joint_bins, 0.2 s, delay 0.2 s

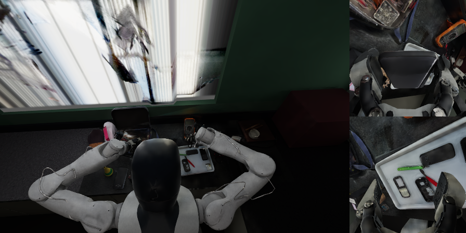R joints 47 -34 -41 -111 72 47 20, 466 -203 164, 41 27 -87, -30 -87 -40, 85. L joints -21 -20 9 -125 -92 48 12, 447 174 211, 57 -35 -74, 42 -65 63, 80. Camera -126 -67 1145, 65 -3 -76, -6 -100 -1

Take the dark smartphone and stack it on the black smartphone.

123 103 112 162 102 96 178 187 108 130 144 138 201 125 37 82
